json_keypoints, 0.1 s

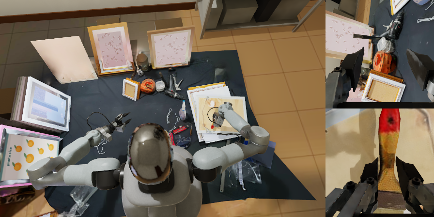R 351 -485 113, 1 0 -100, 49 87 0, 22. L 390 191 332, 57 -73 -37, -57 -3 -82, 55. Camera -5 -39 1605, 32 -1 -95, -8 -100 -2
{"right": {"points": [350.7, -484.8, 233.0, 341.1, -502.9, 113.0, 361.7, -466.3, 113.1]}, "left": {"points": [321.2, 278.9, 376.2, 368.0, 189.7, 301.0, 411.1, 192.1, 362.6]}}

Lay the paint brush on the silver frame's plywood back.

{"right": {"points": [363.8, -509.6, 225.9, 359.3, -517.4, 105.8, 369.0, -500.0, 106.0]}, "left": {"points": [321.1, 278.9, 376.2, 367.9, 189.7, 300.8, 411.1, 192.1, 362.6]}}
